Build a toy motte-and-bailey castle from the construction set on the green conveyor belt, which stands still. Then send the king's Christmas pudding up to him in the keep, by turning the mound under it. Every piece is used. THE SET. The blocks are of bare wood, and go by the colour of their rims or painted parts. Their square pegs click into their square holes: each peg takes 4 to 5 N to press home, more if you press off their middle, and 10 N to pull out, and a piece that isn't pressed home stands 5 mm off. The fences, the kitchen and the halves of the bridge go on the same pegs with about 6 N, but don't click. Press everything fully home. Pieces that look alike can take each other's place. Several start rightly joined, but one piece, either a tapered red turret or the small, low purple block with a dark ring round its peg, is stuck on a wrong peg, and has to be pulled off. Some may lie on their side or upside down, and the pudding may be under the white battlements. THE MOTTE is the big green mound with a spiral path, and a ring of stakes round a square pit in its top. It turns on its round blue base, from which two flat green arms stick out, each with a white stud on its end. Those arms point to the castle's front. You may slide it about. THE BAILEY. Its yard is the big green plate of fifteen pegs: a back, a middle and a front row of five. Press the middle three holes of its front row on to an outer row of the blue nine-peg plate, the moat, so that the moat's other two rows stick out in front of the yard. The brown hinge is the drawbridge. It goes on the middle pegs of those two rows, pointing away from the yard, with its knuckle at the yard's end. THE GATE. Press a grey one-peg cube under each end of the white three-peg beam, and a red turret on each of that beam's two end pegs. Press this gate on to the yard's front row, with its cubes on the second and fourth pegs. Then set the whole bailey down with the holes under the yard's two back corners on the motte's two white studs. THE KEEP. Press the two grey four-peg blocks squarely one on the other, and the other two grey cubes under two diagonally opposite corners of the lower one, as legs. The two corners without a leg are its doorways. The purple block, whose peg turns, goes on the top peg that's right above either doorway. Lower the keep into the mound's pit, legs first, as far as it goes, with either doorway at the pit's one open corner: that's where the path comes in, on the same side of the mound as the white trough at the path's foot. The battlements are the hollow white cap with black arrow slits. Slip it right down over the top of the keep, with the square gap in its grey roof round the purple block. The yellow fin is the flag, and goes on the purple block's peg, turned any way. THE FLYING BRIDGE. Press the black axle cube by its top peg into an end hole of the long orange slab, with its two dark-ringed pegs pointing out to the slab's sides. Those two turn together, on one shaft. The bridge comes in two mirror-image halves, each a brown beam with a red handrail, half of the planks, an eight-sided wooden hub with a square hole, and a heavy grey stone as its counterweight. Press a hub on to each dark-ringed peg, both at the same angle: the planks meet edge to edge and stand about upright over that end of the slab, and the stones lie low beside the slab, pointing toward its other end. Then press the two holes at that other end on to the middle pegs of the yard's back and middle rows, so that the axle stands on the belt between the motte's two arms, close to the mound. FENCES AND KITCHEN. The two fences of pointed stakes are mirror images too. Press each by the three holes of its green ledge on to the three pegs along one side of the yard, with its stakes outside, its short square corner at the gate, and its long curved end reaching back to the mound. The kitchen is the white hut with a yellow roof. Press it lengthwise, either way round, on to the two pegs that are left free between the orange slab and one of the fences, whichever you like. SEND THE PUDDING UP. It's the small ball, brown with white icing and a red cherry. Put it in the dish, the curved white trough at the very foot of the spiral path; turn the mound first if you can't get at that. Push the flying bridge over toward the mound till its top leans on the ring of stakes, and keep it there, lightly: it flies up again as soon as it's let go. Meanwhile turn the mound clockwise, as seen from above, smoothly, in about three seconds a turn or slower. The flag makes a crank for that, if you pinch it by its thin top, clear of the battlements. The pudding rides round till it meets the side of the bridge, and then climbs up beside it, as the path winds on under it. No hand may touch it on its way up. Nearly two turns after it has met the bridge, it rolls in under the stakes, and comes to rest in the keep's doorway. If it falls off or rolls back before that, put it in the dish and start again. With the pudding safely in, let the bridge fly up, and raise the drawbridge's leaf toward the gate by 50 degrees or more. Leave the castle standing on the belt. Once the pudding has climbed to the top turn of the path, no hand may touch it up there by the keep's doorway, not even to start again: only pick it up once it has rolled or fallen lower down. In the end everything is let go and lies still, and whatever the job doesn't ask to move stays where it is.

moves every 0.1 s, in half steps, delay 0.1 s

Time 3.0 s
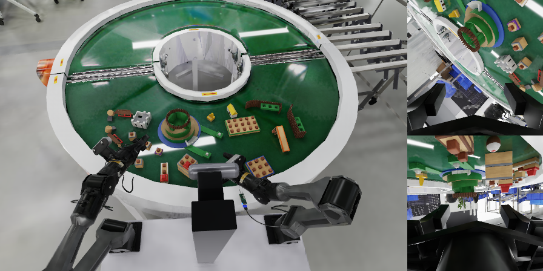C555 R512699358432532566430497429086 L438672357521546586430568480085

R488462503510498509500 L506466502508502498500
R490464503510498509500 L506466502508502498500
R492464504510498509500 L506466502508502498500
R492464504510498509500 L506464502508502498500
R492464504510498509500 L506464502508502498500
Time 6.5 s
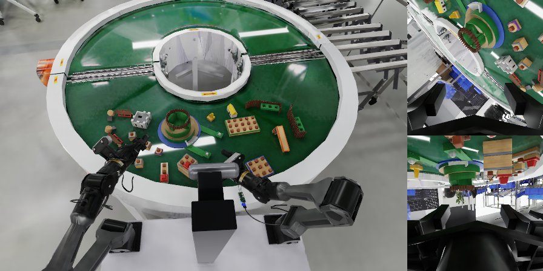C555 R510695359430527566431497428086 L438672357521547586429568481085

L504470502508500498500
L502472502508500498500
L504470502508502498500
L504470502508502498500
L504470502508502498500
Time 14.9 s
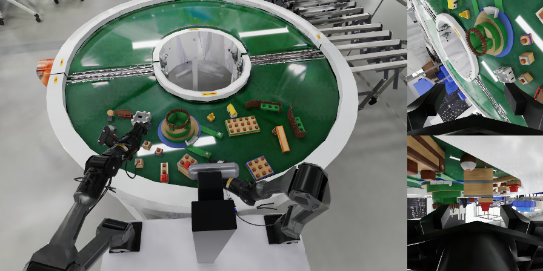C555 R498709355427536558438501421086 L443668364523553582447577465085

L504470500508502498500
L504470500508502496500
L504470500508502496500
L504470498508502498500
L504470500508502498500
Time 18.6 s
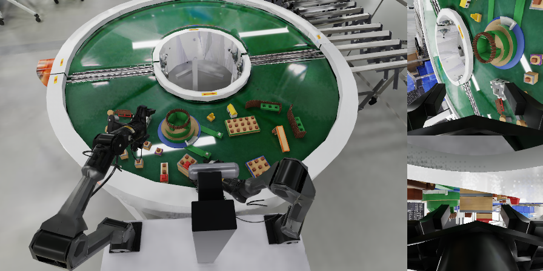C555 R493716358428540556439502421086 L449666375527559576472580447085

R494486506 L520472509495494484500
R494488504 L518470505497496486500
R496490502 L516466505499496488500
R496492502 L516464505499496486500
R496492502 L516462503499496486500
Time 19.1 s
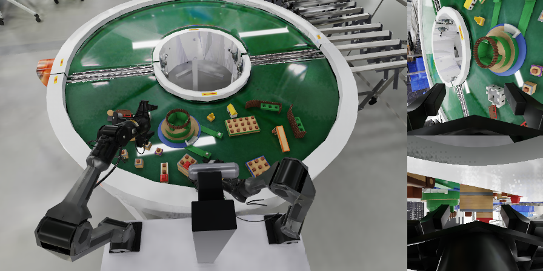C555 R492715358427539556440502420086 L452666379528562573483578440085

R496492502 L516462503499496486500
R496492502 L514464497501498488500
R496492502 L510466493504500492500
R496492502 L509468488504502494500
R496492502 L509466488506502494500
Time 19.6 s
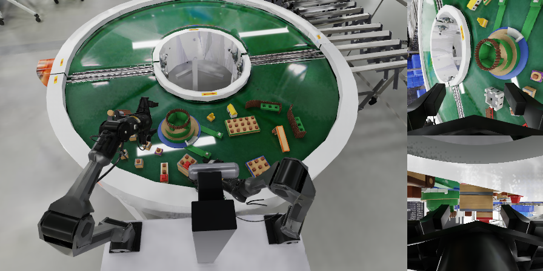C555 R492715358427539556440502420086 L453666381528563572489577437085

R498492502 L509466488506502496500
R498492502 L509466488506502496500
R498492502 L509466488506502496500
R498492502 L507466490506502496500
R498492502 L505466490506502496500
R498494500 L505466490506502496500
R498494500 L505466490506502496500
R498494500 L505466490506502496500
R498494500 L505466490506502496500
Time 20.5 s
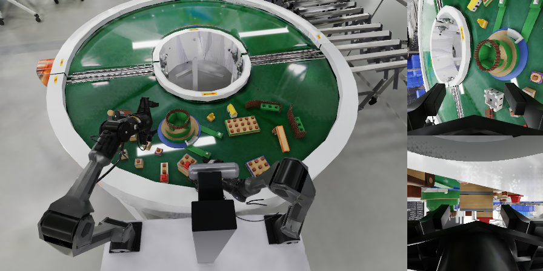C555 R492715358427539556440502420086 L453665381529563572489577437085

R498494500 L505472490506502498500
R498494500 L503478490
R498496500 L502486492
L502490494
L502490496
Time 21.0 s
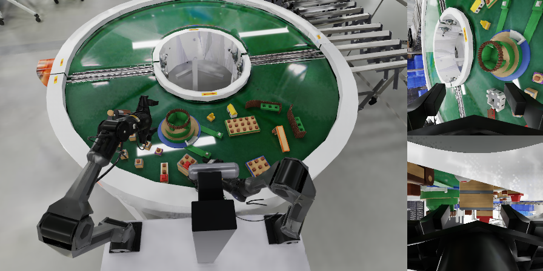C555 R492715359427538556440502420086 L454663380530562573490578438085

L502490496
L502490496
L502492496
L502492496
L502494496
L502494496
L502494496
L502494496
L500494496
L500494498
L500494498
L500494498
L500494498
L500494498
L500496498
L500496498
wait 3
R490504507
R481508515
R477514517
R487518513
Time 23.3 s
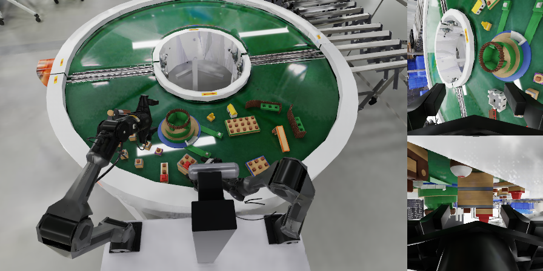C555 R489714360426537557440502420086 L454662380530561573490579439085

R491520512
R491518512
R489518511
R491518512
R491518514
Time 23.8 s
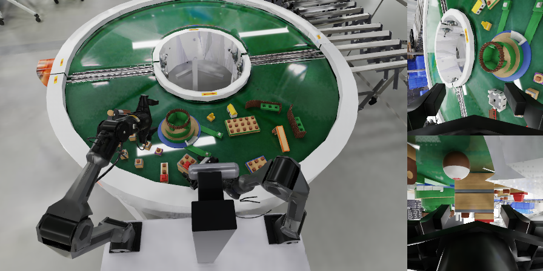C555 R486715362426536557440502420086 L454662380530561573490579439085

R491518512
R496516508
R502516504
R504514502
R504514502
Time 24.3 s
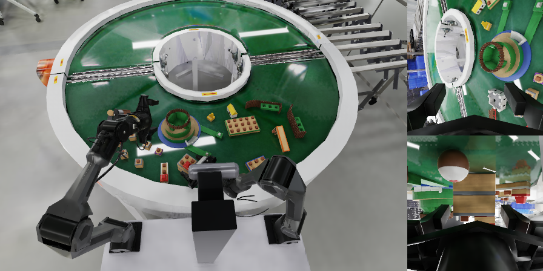C555 R484716363426536557440502420086 L454662380530561573490579439085

R504514502
R504512502
R504512502
R504512502
R504512502
R504512502
R504512502
R504510502
R504506502
R502504502
R502504500
R500504500
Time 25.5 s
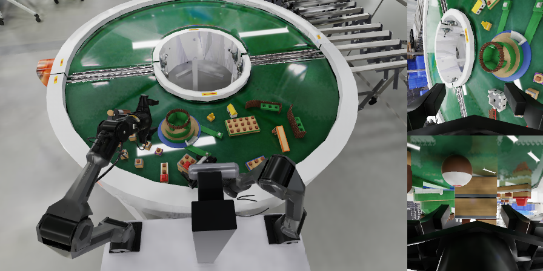C555 R485717364426537557440502420086 L454662380530561573490579439085

R502504498
R502504500
R502504498
R502504498
R502504498
R502504500
R502504498
R502504500498500498460
R502504500498500498460
R502504500498500500460
R500502500498500500460
R500502500500500498460
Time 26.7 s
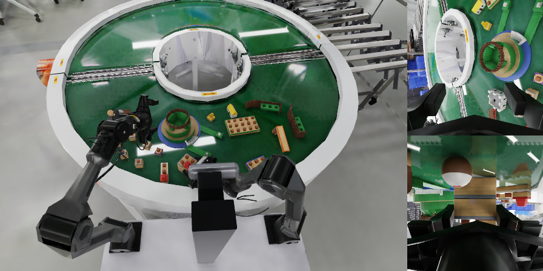C555 R485717364426538556440502420063 L454662380530561573490579439085

R502502500500500498460
hold
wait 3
R500472500500500502490 L500500500500500500460
R500442500 L500500500500500500460
R498416500504500506490 L500500500500500500470
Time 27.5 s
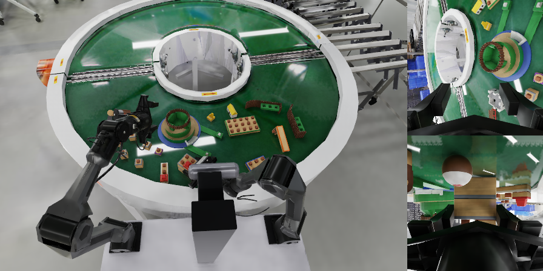C555 R485717363427539556440501420063 L454662380530561573490579439061

R496422502506500508490 L500500500500500500489
R504416504516502507490 L527504486498510500500
R518412505522502503490 L556506473496518502500
R524410505526504501490 L568508466494524502500
R532422504528504498490 L572512460492526502500
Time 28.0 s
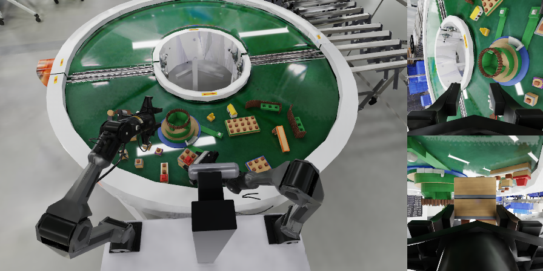C555 R486703363426536558440506420063 L459662377534561571486578439041

R538436504531504492490 L573512458494526504500
R538448502531504490490 L571510458494526504500
R540454502531504488490 L571512454494526504500
R544456503531506488490 L569514452492526504500
R542460502531506488490 L565516452492526506500
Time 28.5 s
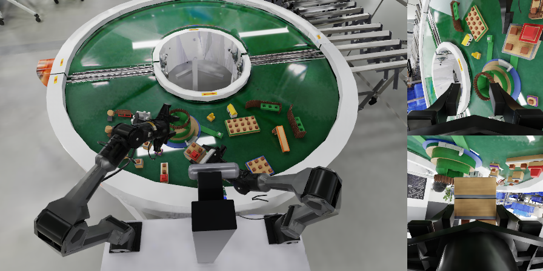C555 R495691364430529566441528425063 L475663367547565560472576441041

R542466502529506486490 L563518450492526506500
R544468503531506484490 L565522448492526506500
R542468502529508484490 L563526450492524506500
R544472503529508484490 L563528448492524508500
R544474503529508484490 L559532449492524508500
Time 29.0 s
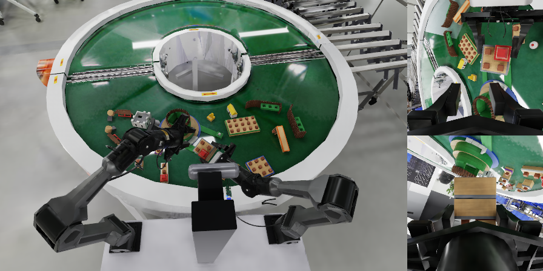C555 R503686364435526572443546432063 L487665357555567550461574445041

R542478504527508484490 L553532455492522508500
R530480504521506487490 L538526468494516506500
R526484503519506489490 L533530482496512506500
R524488503517506491490 L531534492496508506500
R522490503515506491490 L530534500496506504500
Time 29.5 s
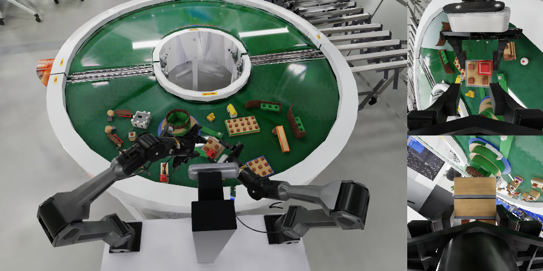C555 R510683364440523577446560441063 L496668350559570541452571448041

R518490503515504491490 L526532501
R514490503512504493490 L520528503498504502500
R512492503512502493490 L518528501
R510494503510502495490 L516528501
R510494503510502495490 L516530499
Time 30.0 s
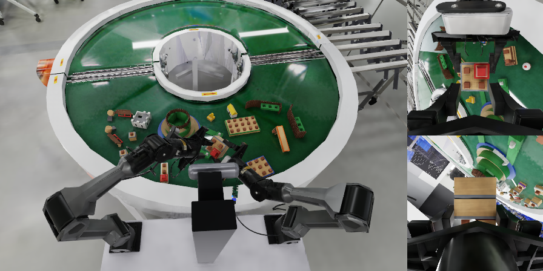C555 R514682364443522579449566445063 L501671350559570540450571450041

R512494503510504495490 L514528499496502504500
R508494502508504494490 L508526500
R504494502508502496490 L504522500
R500494502506500498490 L502516500
R498494502 L502514500
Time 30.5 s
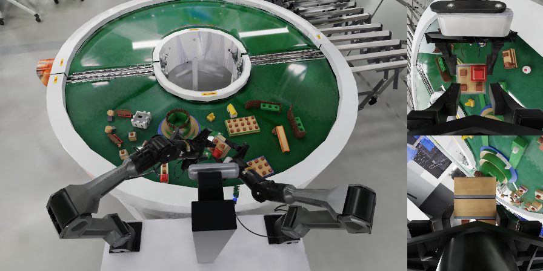C555 R516682364445522581450569447063 L503673350560570539449570450041

R498496502 L500514500
R498496502 L500514500
R498496502 L500514500
R498496502 L500514500
R498496502 L500514500
R498498502 L500512500
R498498502 L500508500
R498498502 L500506500
R498498502
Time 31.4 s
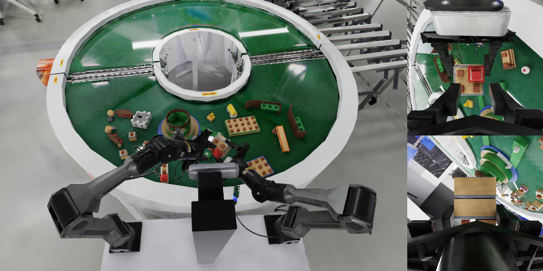C555 R516681364445521581450569448063 L503675350559571538449569449041

R498498502
hold
hold
R498504502
R498504502
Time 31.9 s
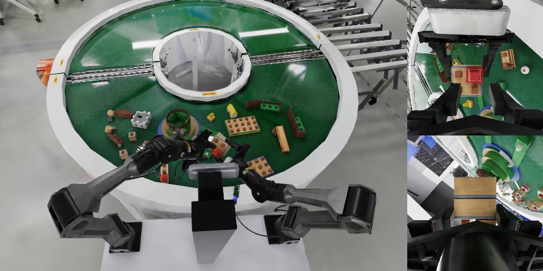C555 R515681364445519581450570449063 L503675350559571538449569449041

hold
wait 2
L504502496498500502500
L510504495496498504500
L518512501
L520514507
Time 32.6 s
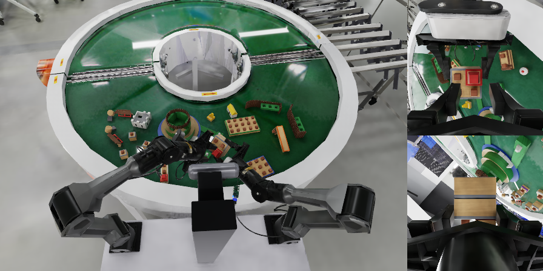C555 R515681364445520581450570449063 L504677349557573537448567447041

L519514511
L516502509
L514498509
L512498509
L512498509
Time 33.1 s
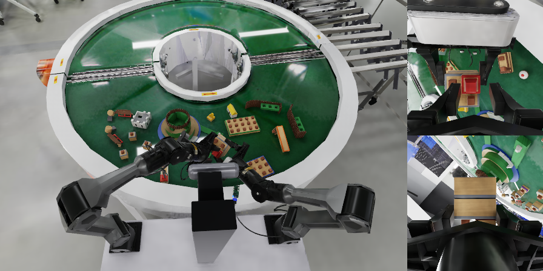C555 R515681364445520581450570449063 L507681351556574536447566447041

L512500509
L512500509
L512500509
L508496504
L504490502
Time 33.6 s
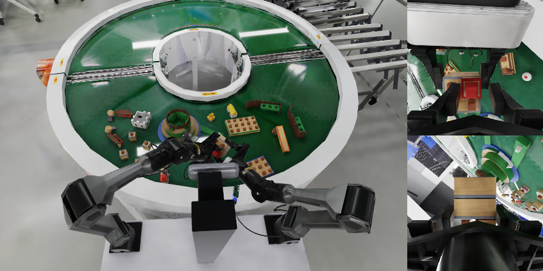C555 R515681364445520581450570449063 L509683352556574536447566447041

L502488500
L502488500
L502488500
L502488500
L502488500
L502490500
L500492502
L500494500
L500494500
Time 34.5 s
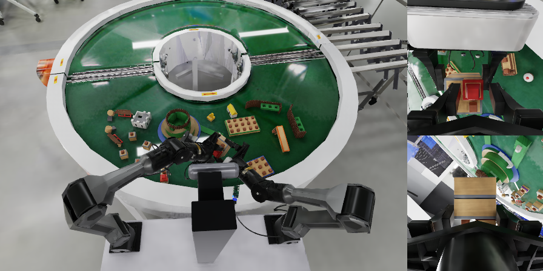C555 R515681364445520581450570449063 L509683352557574537448567447041

L498494500
L498494502
L500494502
L500494502
L498494500
L498494500
L498496500
L498496500
L498496500500500498460
L498496500500500498460
L498496500502500498475
L498498500500500500482
L498498500500500500482
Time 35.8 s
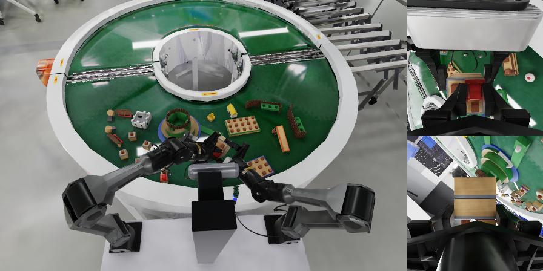C555 R515681364445520581451570449063 L510682353557573537448567447020

L496498500500500500482
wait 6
R506508500498502500490 L498492498500500498490
R510518503494504498490 L500486494500500496490
R518536505488508495490 L503474490502500492490
R528552506482510491490 L505462488503500490490
R536568506477514489490 L505452486503500486490
R544582507473516486490 L507440482503500482490
R550594505469518484490 L507432480505502480490
R556606505465520482490 L507424478505500478490
R564618504461522480490 L509416474505500476490
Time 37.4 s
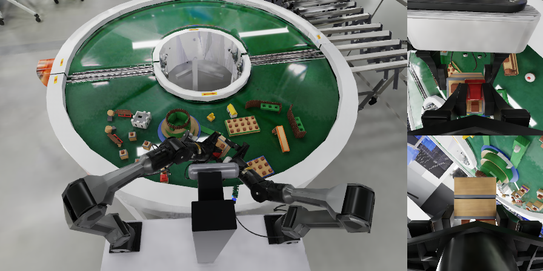C555 R515682364446521581449569448063 L510683353557573537448567448020

R572628502459524478490 L510408473505502474490
R572622502461522478490 L510402471506502472490
R548596493469512482490 L511414479505502476490
R513540489486500491490 L509460486503500488490
R503524490492496494490 L507476488500500492490
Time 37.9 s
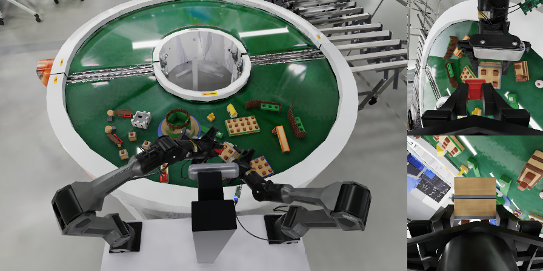C555 R525696366459538583446563444063 L511670349566564539456575450019

R494510492498494496490 L506482492500500492490
R484496491504490498490 L504486496
R474476491510486501490 L500506500500500502490
R464458492516484503490 L496524504498498508490
R460444492522482505490 L492538508497498514490
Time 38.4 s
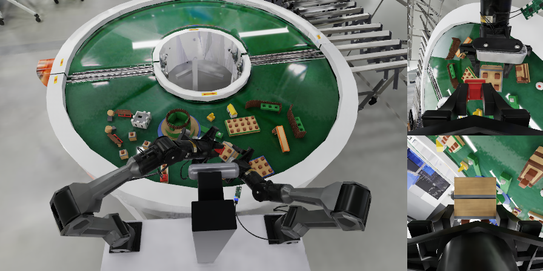C555 R523694366456535582448565444063 L511668348567563539457576450019

R461436490524482507490 L489552509495498518490
R465440488522484507490 L487562511493498520490
R469448486518486507490 L485566511493496522490
R481466489512490505490 L490548507495498516490
R488482491506494502490 L494530508497498510490
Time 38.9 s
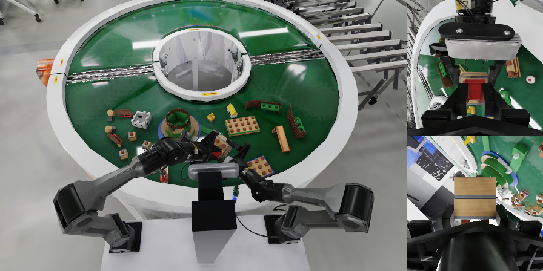C555 R517683365447522582450570449063 L509675349560570537450570449019

R492494494 L498518504498498506490
R494496494 L498516504
R496496494 L498516504
R496498494 L498514504
R496498494 L498514502
R496498494 L498514504
R496498496 L498514504
R496498496 L500514502
R498498496 L500514504
R498498496 L498514504
R498498496 L498514504
R498498496 L500514504
R498498496 L500514502
R496498496 L478496491494494506490
R498498496 L455478479492490506490
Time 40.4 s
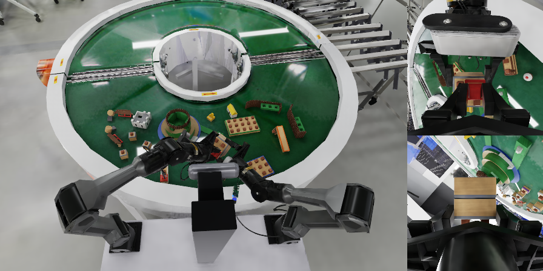C555 R516681364446520582449570449063 L508677349558573537448568448019

R498500496 L459476482494490506490
R498500496 L454494505488484505490
R498500496 L446522531481476511490
R498500496 L456526530483480509490
R498502496 L454534527479476509490
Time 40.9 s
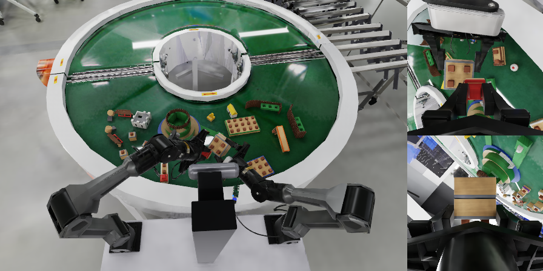C555 R516681364445519582449570449063 L498675349551577537451562439019

R496502496 L450544531475474511490
R496502496 L460542526477478509490
R476504497491494510490 L456548526475476509490
R456506497485492519490 L448554527473472510490
R460508498485492517490 L459548520475478509490
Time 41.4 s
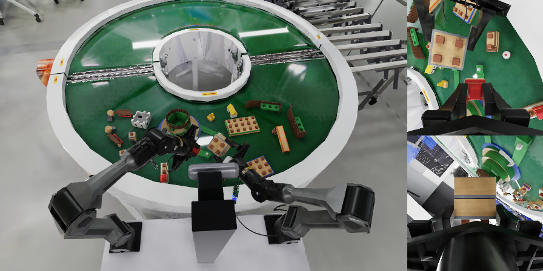C555 R514680364444519581447567448063 L489680354542583536459553426019

R454518497479492517490 L451554517471476508490
R448524497475490519490 L443560517467474508490
R458522498479492515490 L456552507473478508490
R456526497477492515490 L452558505469476508490
R452530499473492518490 L444564505465474508490
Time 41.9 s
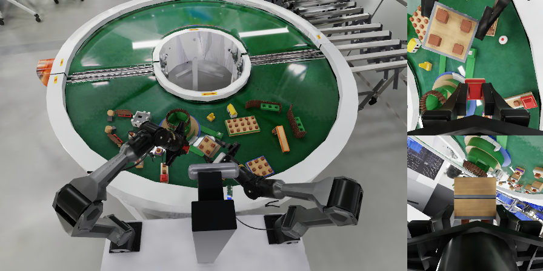C555 R505683364437520575442552438063 L480686359534589531470542414019

R444536499465492522490 L430574506459468510490
R442540497463492524490 L426578502457466508490
R442546497461492522490 L428576496458466506490
R444548499461494522490 L428576490456466503490
R448554499461496520490 L433578484456466501490
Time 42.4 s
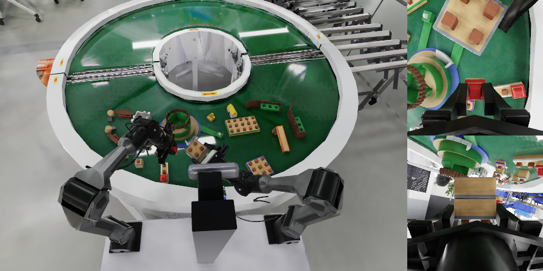C555 R493691364430526566440527425063 L467696364526594521489525404019

R456554499463498518490 L439576478456468501490
R470542500473500512490 L455564473462476500490
R484532503483500511490 L474560470470484500490
R492526506492502508490 L486558469474490501490
R496520506496502508490 L492556469478494501490
